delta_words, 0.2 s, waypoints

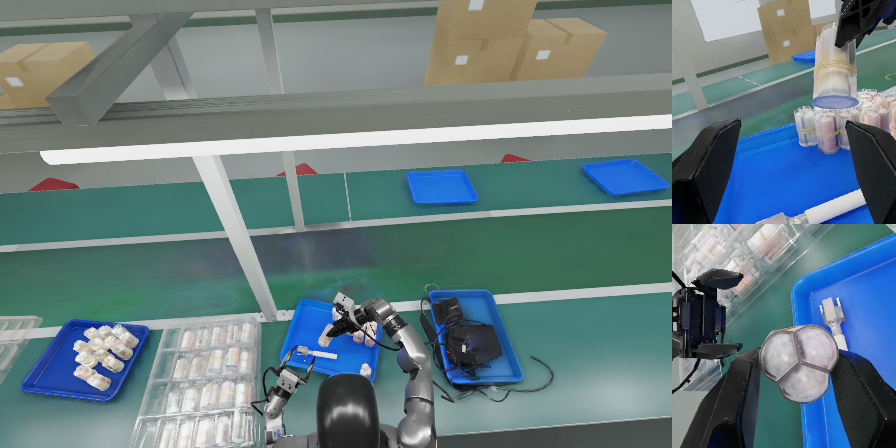R -40 936 392, -82 54 -17, 23 59 77, 35. L -123 962 331, 46 -10 88, 87 21 -44, 60. Camera 1116, -2 74 67, 100 3 0

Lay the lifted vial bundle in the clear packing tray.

R left 3 up 5 near 1 tipleft 1 close 15 L right 36 away 1 tipaway 4 cw 6 tipright 2 close 1
